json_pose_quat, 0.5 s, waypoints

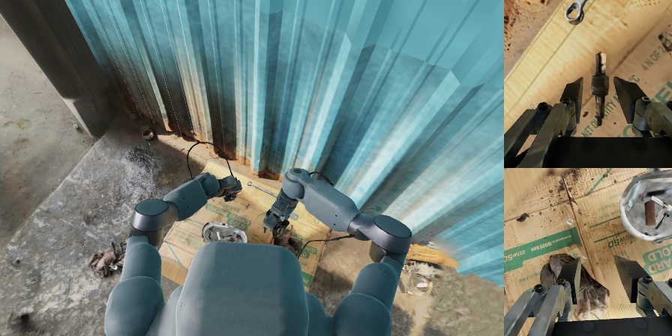R 382 -64 161, -34 24 -91, 57 82 0, 39. L 602 100 30, 31 -30 -90, -91 -37 -19, 35. Camera -16 -6 1479, 46 2 -89, 7 -100 1
{"right": {"position": [0.382, -0.064, 0.161], "rotation": [0.203, -0.292, -0.932, -0.063], "gripper": 0.039}, "left": {"position": [0.602, 0.100, 0.030], "rotation": [0.033, 0.799, -0.558, 0.219], "gripper": 0.035}}

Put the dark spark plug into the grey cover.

{"right": {"rotation": [0.204, -0.292, -0.932, -0.064], "gripper": 0.040}, "left": {"position": [0.601, 0.101, 0.028], "rotation": [0.029, 0.799, -0.560, 0.217], "gripper": 0.000}}
